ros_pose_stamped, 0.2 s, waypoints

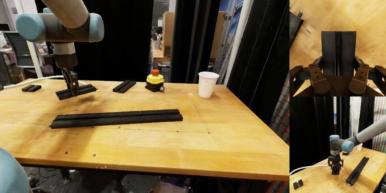R 470 214 61, 0 0 -100, 62 78 0, 60. Camera -49 -211 325, 88 19 -44, 21 -98 1
pose: {position: {x: 0.4698, y: 0.2144, z: 0.0609}, orientation: {x: -0.330, y: -0.944, z: 0.000, w: 0.002}}
gripper: {position: 0.0600}

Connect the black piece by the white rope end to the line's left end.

pose: {position: {x: 0.4688, y: 0.2150, z: 0.0611}, orientation: {x: -0.328, y: -0.945, z: 0.000, w: 0.002}}
gripper: {position: 0.0199}
